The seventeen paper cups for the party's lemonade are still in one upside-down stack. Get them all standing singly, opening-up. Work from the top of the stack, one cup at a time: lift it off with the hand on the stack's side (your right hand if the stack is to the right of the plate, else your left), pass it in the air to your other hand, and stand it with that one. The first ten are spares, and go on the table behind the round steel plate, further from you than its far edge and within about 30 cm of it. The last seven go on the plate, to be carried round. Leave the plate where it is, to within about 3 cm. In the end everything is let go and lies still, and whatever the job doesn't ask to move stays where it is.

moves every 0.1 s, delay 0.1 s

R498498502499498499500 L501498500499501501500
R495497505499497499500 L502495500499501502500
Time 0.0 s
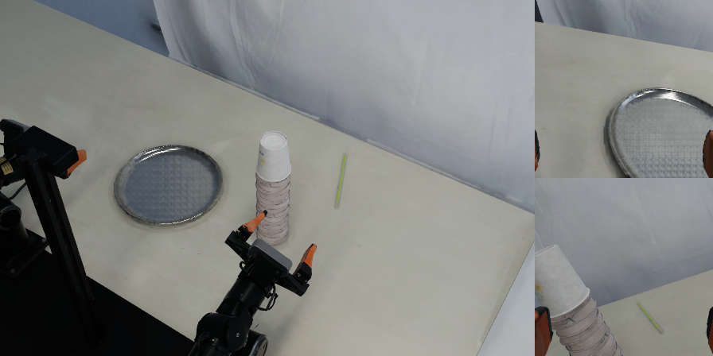C546 R509743445548497588581540458100 L391760517560530574580482442100

R490492511498493497492 L505488501497503506500
R484486515497489494492 L509481501496504509500
R480478520498487491500 L514475502494506511500
R479473522498486489500 L517473503494507513500
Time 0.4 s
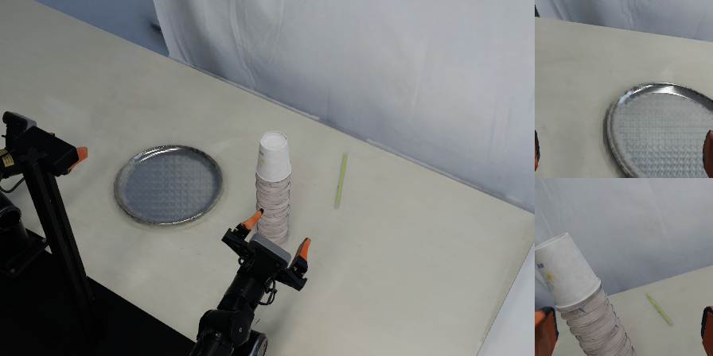C546 R506743448541500591585538462093 L393756518560537571579485441100

R481472523499487488500 L521474502493509515500
R483473523499488488500 L524476502493510515500
R486476524498491488500 L528478500492512515500
R489479524498492488500 L530480499492513514500
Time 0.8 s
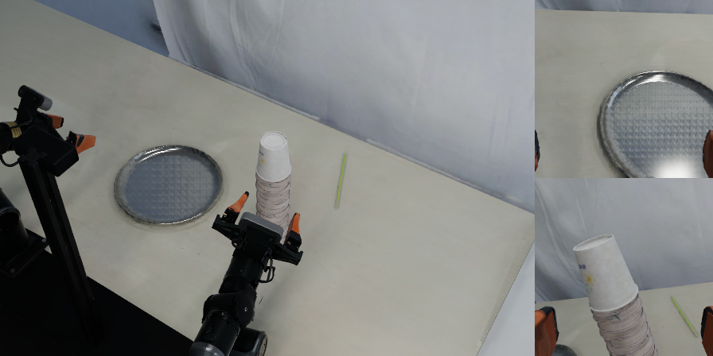C546 R501737456528500596592528473093 L399748519559551563575493435100

R491483525497494487500 L533482498492514514500
R493486524496496487500 L533485497492514513500
R495489518497498490500 L524490497494510509500
R498492515498498492500 L521492496495509508500
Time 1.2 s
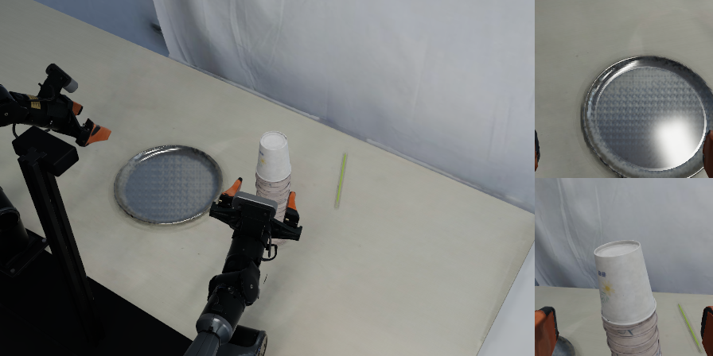C546 R499734463521503598597515478093 L409742519558565549566498425100

R498493510499499495500 L514495496497506505500
R497493506501501497500 L509497497498504503500
R497493508500502496500 L510497497498504503500
R498495510499502495500 L514495498497506504500
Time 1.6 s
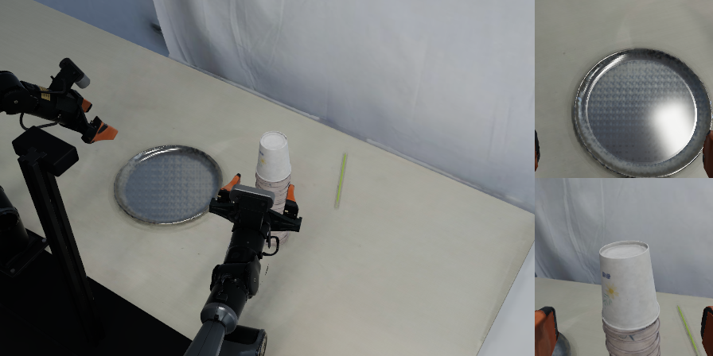C546 R499734466520505598597510480093 L413741519556570544562499422100

R498495510498502495500 L515495498497506504500
R499494509499503495500 L514495497497506503500
R499494508499503496500 L512496497497505503500
R501494507499503496500 L512496496497505503500
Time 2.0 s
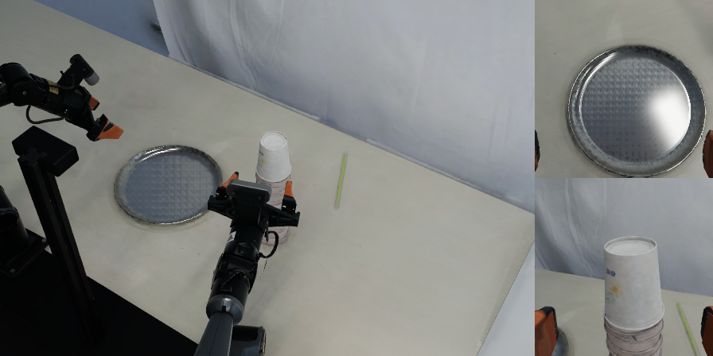C546 R498734468519508598598506480093 L417739518555574539558500418100

R502495506499503496500 L512497496498505503500
R502495505499502496500 L510497497498504502500
R502495505499502496500 L509498497498503502500
R501495506499501496500 L509497497498503501500
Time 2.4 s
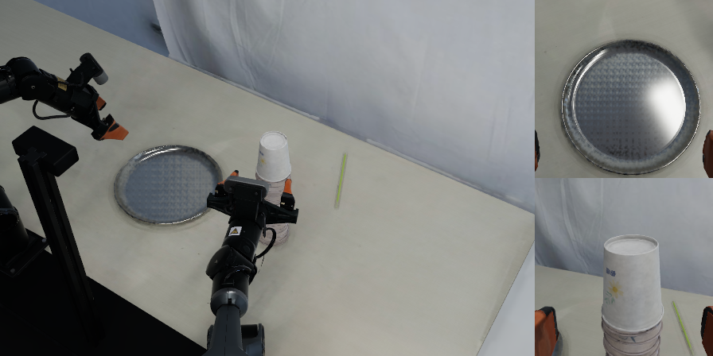C546 R498735470521510597598503478093 L420740518554577535554501416100

R501495505500501497500 L507497497498503501500
R501494503 L505498498
R501494502 L504498498
R501494502 L503498499
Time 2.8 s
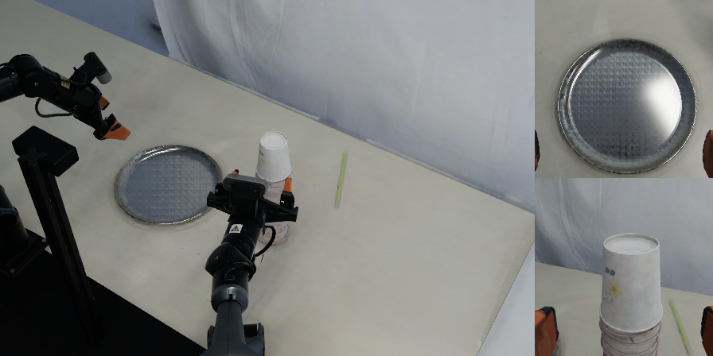C546 R498735471522511597597501478093 L421739518553578533553500415100

R500494502 L503498499
R500494502 L503498499
R501494502 L502498499
R501496501
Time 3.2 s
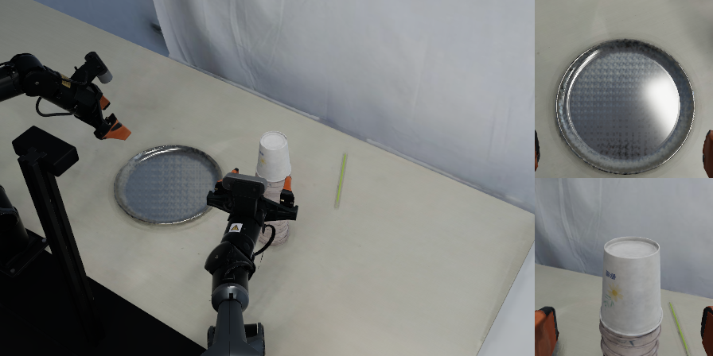C546 R498734471522510597597500478093 L421739518554578533552500415100

hold
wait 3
L504499500500499498500
R500499500 L507498501499499497500
R503498509 L517495502498497491500
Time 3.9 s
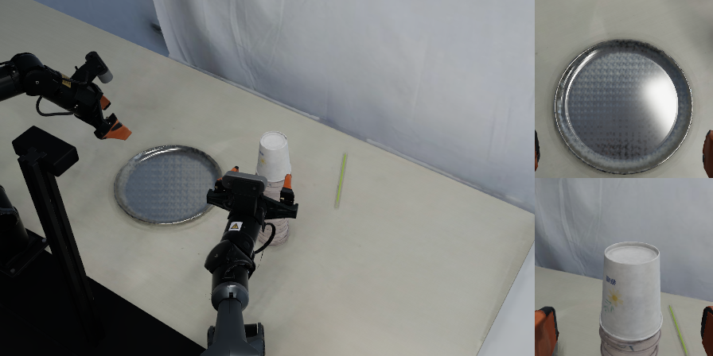C546 R498733471522510597597500478093 L422739517554578532552499414100

R506497518501500500500 L526491503496495486500
R507499530 L532488503495494483500
R507500537 L533488503494493482500
R508498535 L529488502495494484500
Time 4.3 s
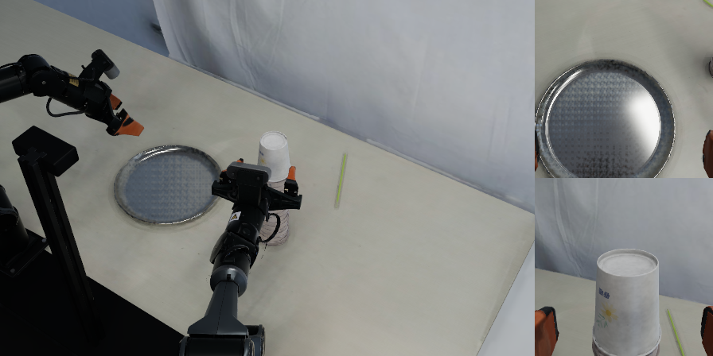C546 R500733476523510597597499477093 L428738518560573531554491416100

R508497535503500500500 L531486503494493482500
R509498536503501500500 L533484503493492480500
R507497529503501500492 L536482503491491478500
R506496521504501501492 L536480504490491477500
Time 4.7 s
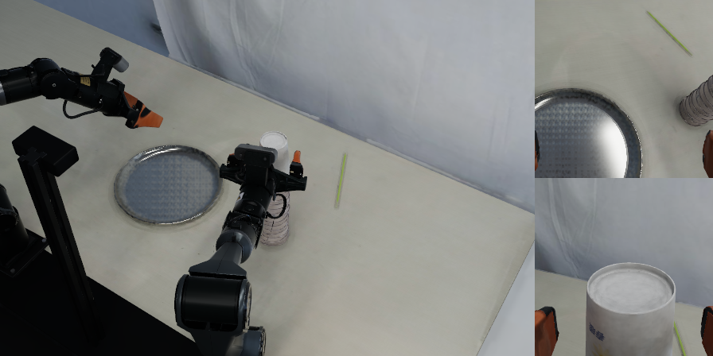C546 R503736491523512597597498477091 L439734519572562531557473422100

R504496511503500501488 L534480504490491477500
R502495505503500500491 L532479504490491477500
R501495501502500500470 L529479505489490477500
R500495500502500500474 L528479505488490477500
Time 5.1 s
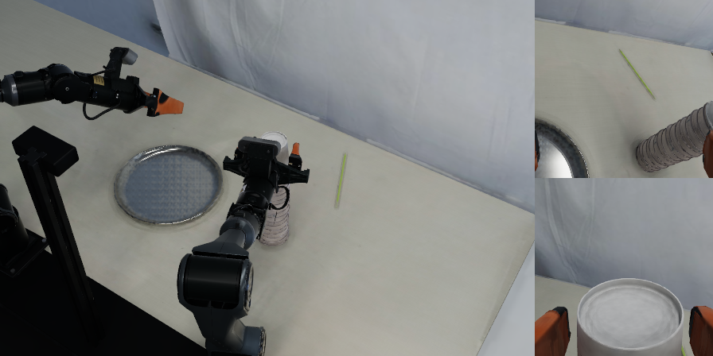C546 R504736495523511597597499477078 L449730519581550532556455431100

R500488500502500500487 L526479506488490477500
R500480500502500501490 L524479506488491477500
R500468499501501501490 L519481506490492479500
R500460498501501500490 L516483506491492481500
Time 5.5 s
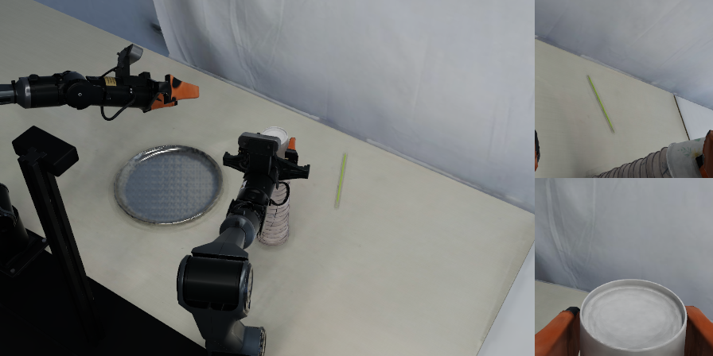C546 R504732495523510597597499477062 L459725521587533536548431446100

R500458497 L513485506492493483500
R498458500500500502490 L511486506492494484500
R496458503500500504490 L510487505492494485500
R495460505501500505490 L510487505492494485500
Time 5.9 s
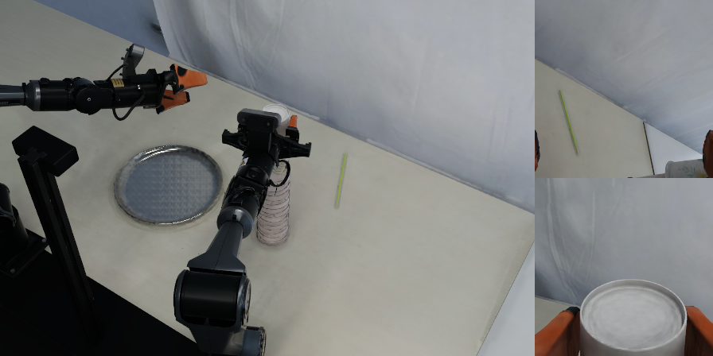C546 R504720496524509597597499476062 L463722523589523540540420456100

R490473517503500509490 L509487505494494485500
R485486529504500512490 L507487506493494485500
R484496538505500514490 L506487506493494484500
R490500526503501509490 L504490504495496489500
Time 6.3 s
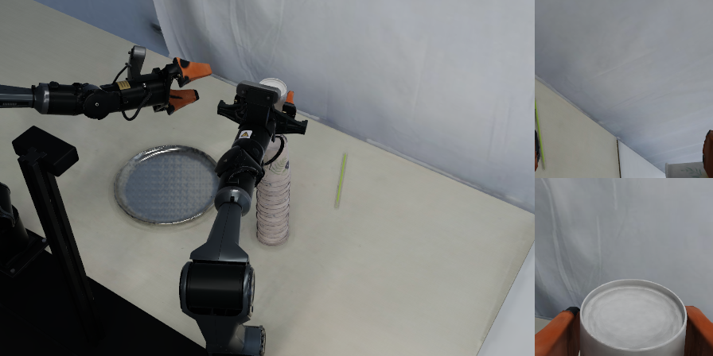C546 R502709503524507597596510475062 L466719525589512544529410467100

R490498526505501511490 L504490504495495488500
R488496531507502515490 L504490505493494486500
R489496530507502515490 L503489505494494486500
R488498530508502517490 L502488507493493484500
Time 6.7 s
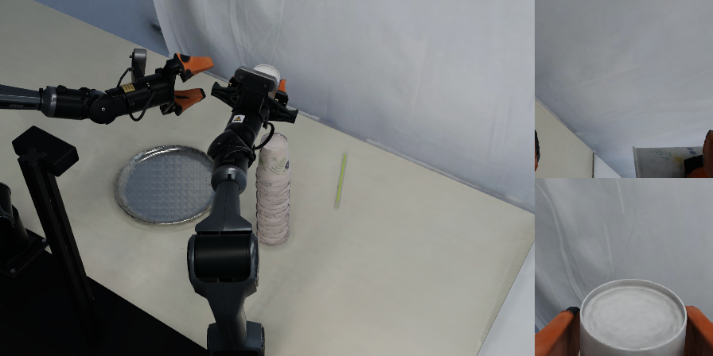C546 R498709514525506597594524474062 L468718526587505549520405475100

R488497531509502520490 L502488508492492482500
R489497531510503523490 L501488508491492479500
R489497529510503523490 L499489509490491478500
R490497524510503523490 L497489508491492479500
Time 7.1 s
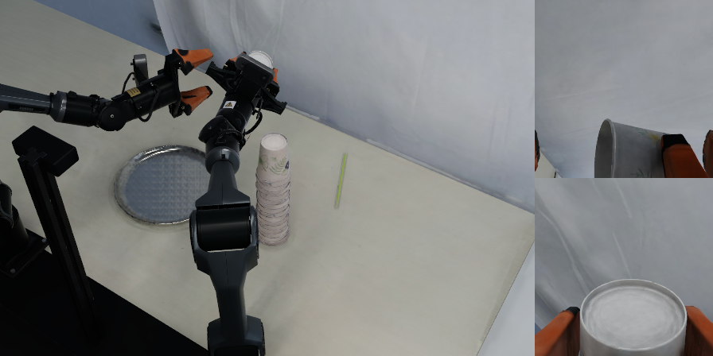C546 R495709524527503596587542474062 L469716528583496555506401484100

R491497521510503524490 L496490507492492480500
R492497517511503524490 L495491506493493482500
R493497515510503524490 L495492505495493484500
R494497513510503523490 L495493503497495487500
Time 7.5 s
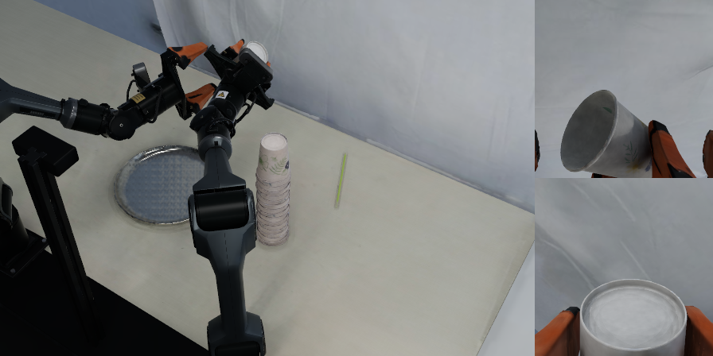C546 R493709533531500595570568477062 L469715531575485564485401495100

R495497511510502522490 L495494502498496490500
R496498506507502516490 L496495501499498494500
R496498505507501516490 L497495500500499496500
R496498505508502518490 L498496499
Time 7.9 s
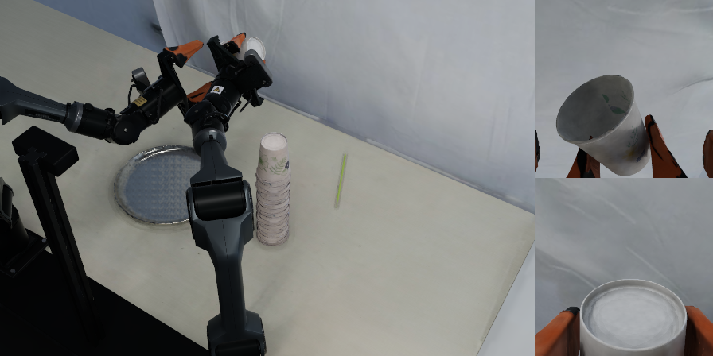C546 R492709537534498594553583483062 L468714532571481568476403497100

R496498504506501514490 L499496499
R496499503507502516490 L499496499
R496499503507502518490 L499497499
R496498504508502518490 L499498499
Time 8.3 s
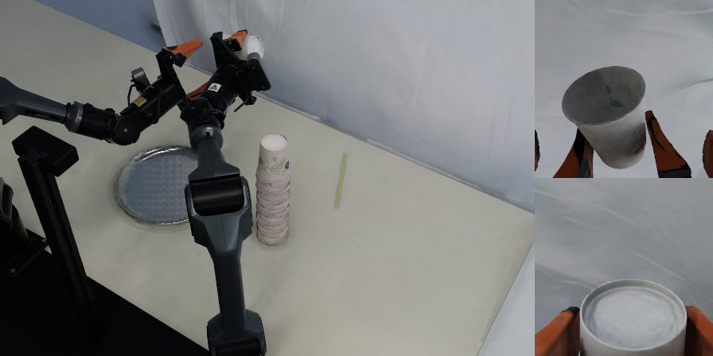C546 R491709539537497593537592488062 L468714532570480568475403497100

R495498504506501516490
R496499502504501509490
R497499500502500505490
R497499499
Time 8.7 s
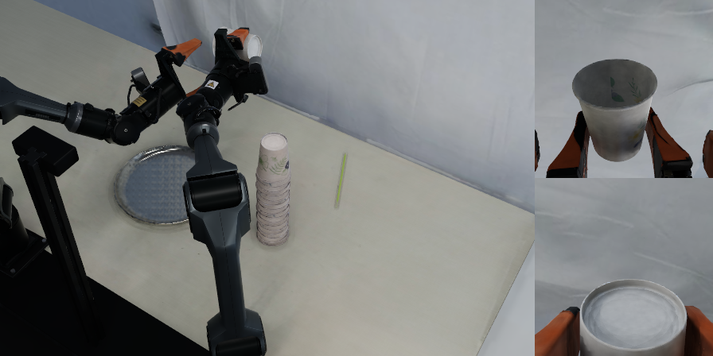C546 R491709540540497592523597493062 L468713532570479568474403497100

R497499499
R497499499
R496499499
R497499499
R498499499
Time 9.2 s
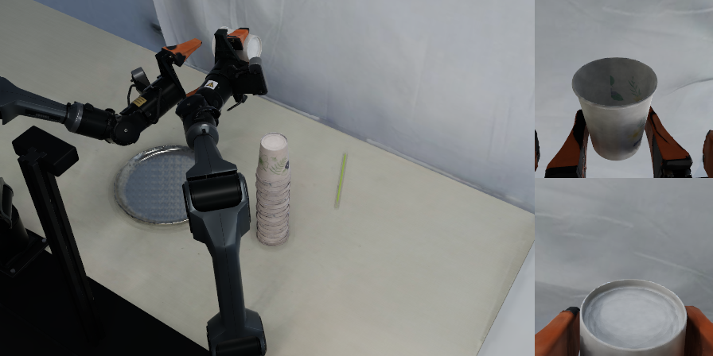C546 R490709540540497592522597494062 L468713531570479568474403497100

hold
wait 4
L505500506
L510499511
L519496521
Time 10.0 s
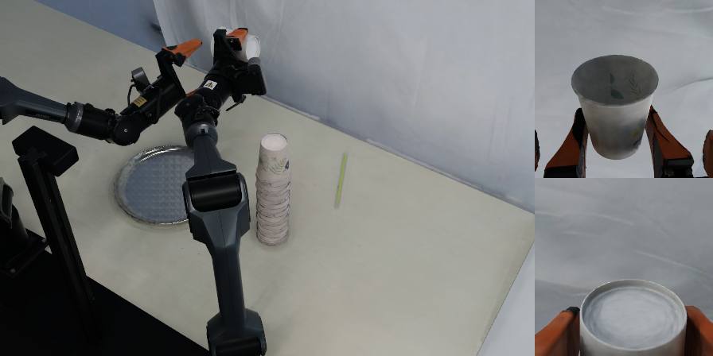C546 R490709540539497592521597494062 L468713532570478568474404496100

L527495529
L524497526
L522497524
L522496523
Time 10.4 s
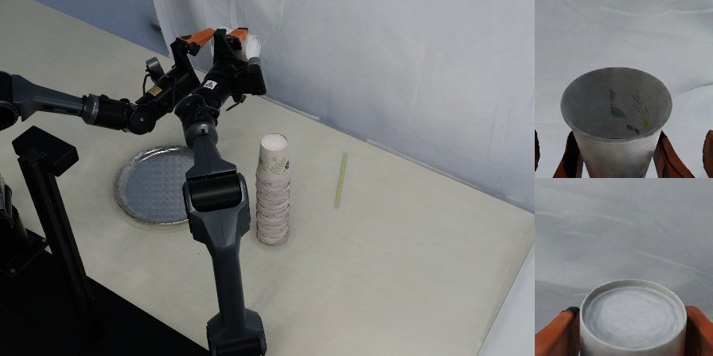C546 R490709540539497592521598494062 L475712539570478568474404496100

L519496520499500501484
L514497515500500501484
L508499509500499501469
L505500506500499501476
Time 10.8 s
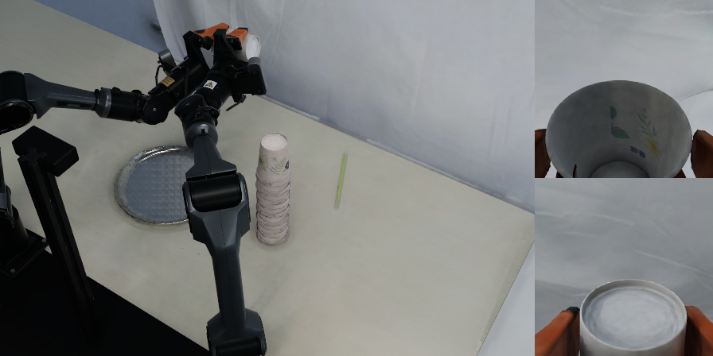C546 R490709540539497592521598494062 L481711544570478568473404497079

L503500505500499501489
L502500505500499501491
L502500505500499501491
L501500505500499501491
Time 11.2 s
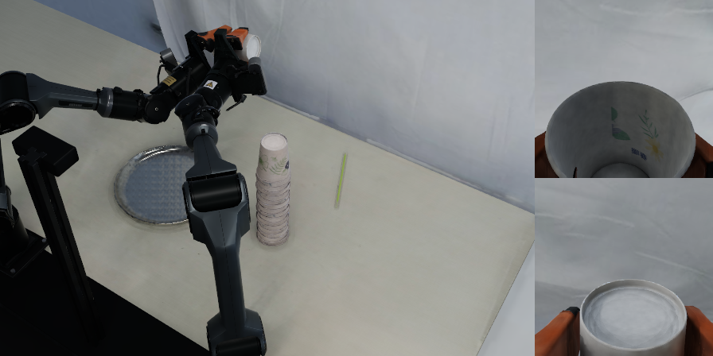C546 R490708540540497592521598494062 L481710544571478567473404497071

R499501500500500500531 L500501505
R497500500499499499531 L499501505
R497500492499499497520 L495504506501499503490
R498501485498499496500 L491507506502500505490
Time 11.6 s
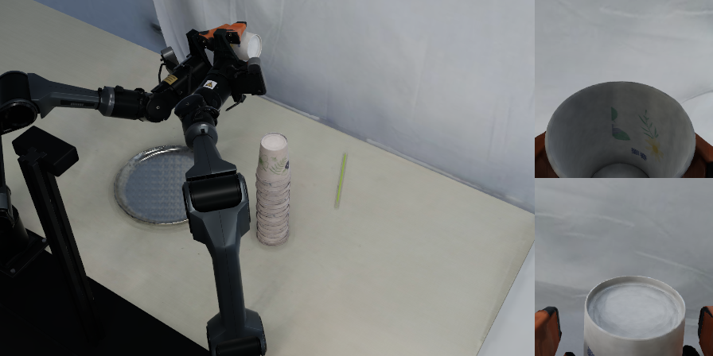C546 R490708540539497592521597494090 L481711545570479568475403496071

R499502472496499492500 L487515513504501510490
R499502464495499489500 L483522518507501514490
R500501466496500489500 L485520516507501513490
R503500465496500489500 L488522518507501512490
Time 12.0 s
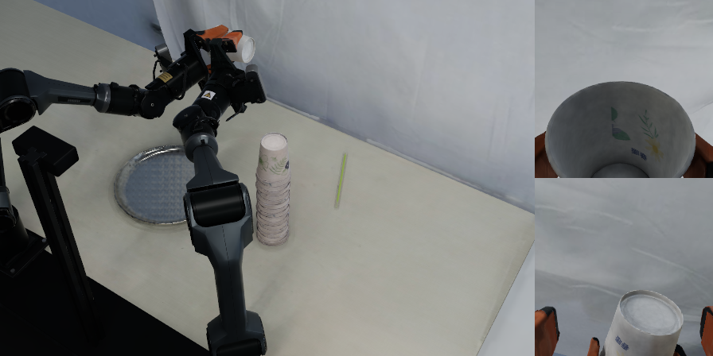C546 R489708530537498593529595491092 L477716552571483568486401491071

R506501462496500488500 L490524521507502512490
R508502459495499488500 L491528525507502512490
R506502470497499491500 L495525517504502510490
R507502471496499491500 L497527518504502510490
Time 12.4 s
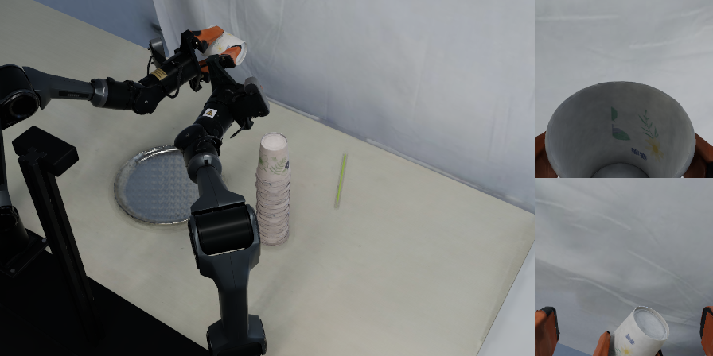C546 R490707518536497593539591487092 L473722560573487567499402482071

R507504467495499490500 L497528521504501511490
R508505461494498488500 L496531527506501513490
R506504472496499492500 L497523520504501510490
R506508473495499492500 L498520520505502509490
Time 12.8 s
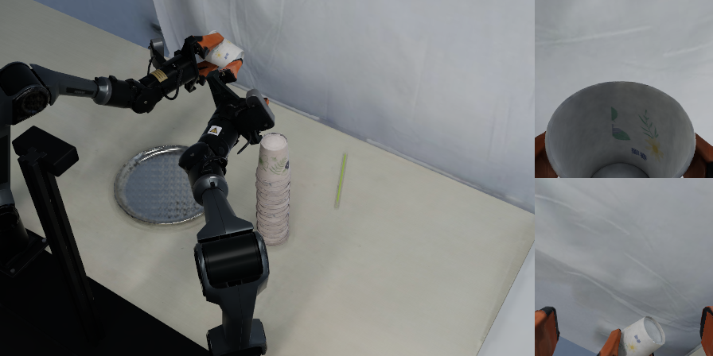C546 R492707506534497594549586485092 L471732569574493567512403477071

R508511470494499491500 L498520522506502510490
R509514464493499490500 L497524527507501512490
R507511474495499492500 L498519520504501509490
R507515477495499492500 L498519520505501510490
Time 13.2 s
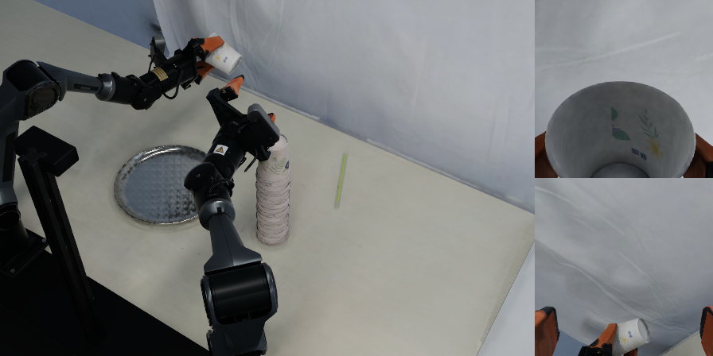C546 R495708495533497594558580483092 L470739578575498567524407471071

R507520475494499490500 L498520522507502512490
R507521475493499489500 L497521523508501513490
R506524476493498487500 L496524526509501516490
R506528477492498485500 L497525527510501518490
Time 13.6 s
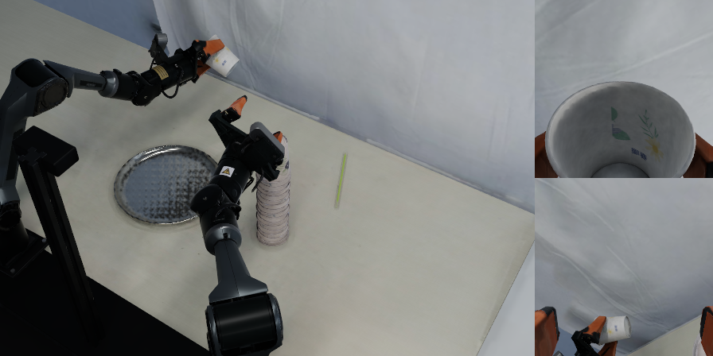C546 R497712486531498595566572479092 L468747586575504567536413465071

R505530480491497483500 L497524526511501520490
R503530484491497482500 L497523523512501521490
R502527488491497482500 L498521518512501522490
R502526491491497482500 L499519515512501522490
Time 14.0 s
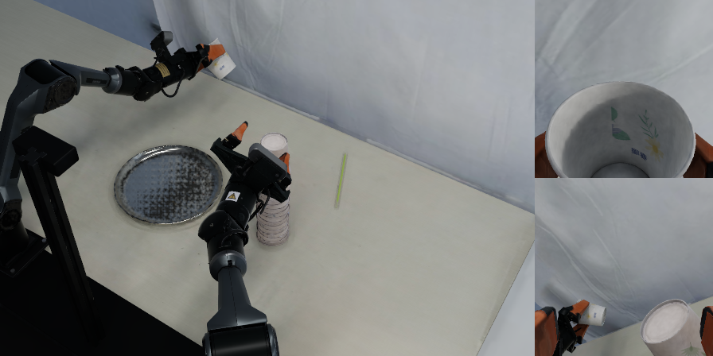C546 R499721479529501596578558476092 L466755596573512567553428456071

R502523493491498482500 L500516512512501522490
R501521495491498482500 L500515510512500522490
R501519496491498483500 L499513508512500521490
R501518497491498483500 L499511506511500521490
